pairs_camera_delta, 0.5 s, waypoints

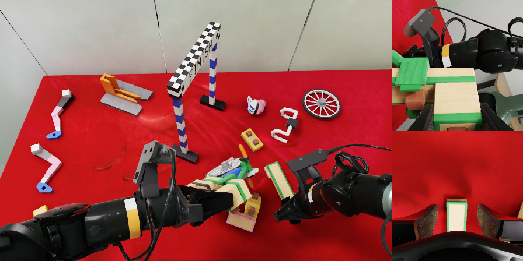R 239 179 643, -1 39 92, -93 33 -15, 55. L 38 109 440, 94 -4 34, 33 -12 -94, 31. Camera 693, -4 -52 -85

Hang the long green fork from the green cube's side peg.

R: position x=+1 y=+11 z=+25 rotation rx=+0.4 ry=-0.6 rz=-0.1 grip=+1 | L: rotation rx=+0.0 ry=+0.1 rz=+0.0 grip=-31
